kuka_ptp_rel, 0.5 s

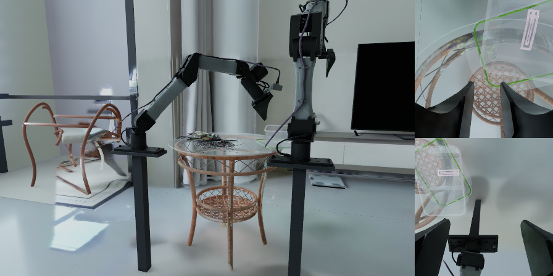R joints -11 85 110 -87 -4 -10, 271 -353 305, 47 -1 -88, 0 -100 2, 87. L joints -50 135 129 -47 14 26, 348 -152 118, 18 -60 -78, -98 -18 -8, 31. Camera -959 -281 252, 94 29 -18, 30 -95 0

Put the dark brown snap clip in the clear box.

L: PTP_REL {A1 5.31, A2 -8.35, A3 -13.78, A4 5.39, A5 -0.58, A6 -1.99}
L: GRIP(32.4)
